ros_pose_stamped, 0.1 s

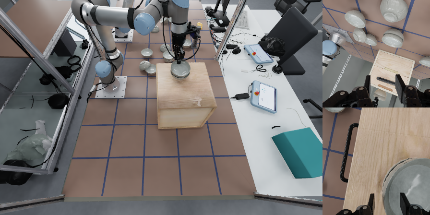R 531 -487 416, 7 -11 -99, 26 -96 13, 40. L 556 343 308, -25 -85 -46, 93 -8 -37, 40. Camera 415 -1128 997, 2 48 -88, 100 -1 2
right_pose: {position: {x: 0.5307, y: -0.4868, z: 0.4164}, orientation: {x: 0.989, y: 0.135, z: 0.026, w: 0.061}}
right_gripper: {position: 0.0399}
left_pose: {position: {x: 0.5563, y: 0.3426, z: 0.3079}, orientation: {x: 0.559, y: 0.644, z: -0.474, w: 0.218}}
left_gripper: {position: 0.0395}

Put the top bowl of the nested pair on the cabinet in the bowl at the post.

right_pose: {position: {x: 0.5307, y: -0.4877, z: 0.4139}, orientation: {x: 0.989, y: 0.135, z: 0.026, w: 0.061}}
right_gripper: {position: 0.0002}
left_pose: {position: {x: 0.5563, y: 0.3426, z: 0.3081}, orientation: {x: 0.559, y: 0.644, z: -0.474, w: 0.218}}
left_gripper: {position: 0.0398}
